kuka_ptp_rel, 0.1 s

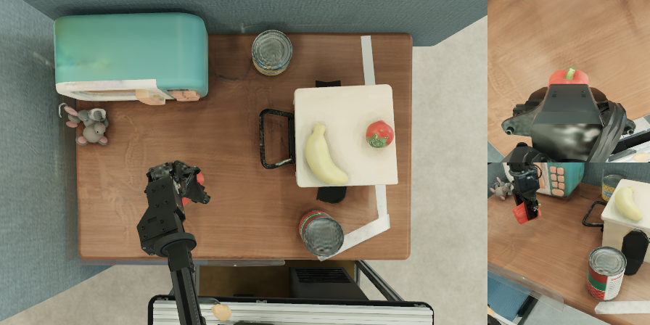R joints 23 13 19 2 56 48, 288 125 61, -4 -2 -100, -42 -91 3, 42. Camera 349 14 769, -3 2 -100, 4 -100 -2

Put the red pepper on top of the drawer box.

PTP_REL {A1 -0.02, A2 0.08, A3 -0.13, A4 0.00, A5 0.04, A6 -0.02}
GRIP(31.1)
